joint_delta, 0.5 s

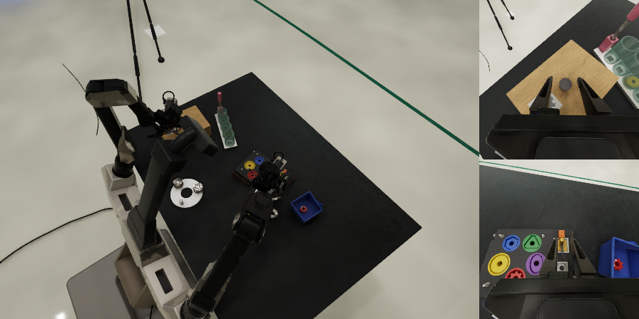R joints 32 103 -63 -39 -24 -7, 496 -113 96, 83 21 -51, 24 -97 0, 26. L joints -17 65 -19 -26 48 -36, 282 389 119, 61 55 -57, 67 -74 0, 51. Camera 47 -473 1038, 30 46 -84, 83 -56 -1

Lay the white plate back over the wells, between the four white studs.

R554424542576571381533 L500500500500500500501
